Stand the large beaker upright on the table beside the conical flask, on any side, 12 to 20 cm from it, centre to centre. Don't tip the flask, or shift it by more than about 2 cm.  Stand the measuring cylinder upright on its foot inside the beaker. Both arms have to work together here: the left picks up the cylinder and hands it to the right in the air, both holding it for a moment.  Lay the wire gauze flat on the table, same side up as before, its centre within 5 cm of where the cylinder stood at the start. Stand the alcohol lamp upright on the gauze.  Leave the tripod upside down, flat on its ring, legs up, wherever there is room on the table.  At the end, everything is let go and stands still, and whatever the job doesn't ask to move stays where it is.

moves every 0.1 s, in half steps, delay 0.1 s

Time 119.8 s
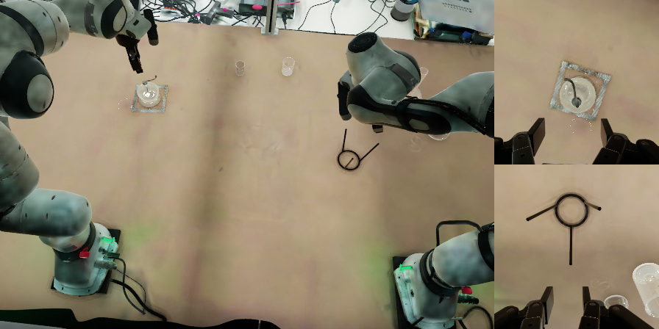C565 R607745396538592492507506600036e634631307 L412754460500600499527499404066e386638352

done
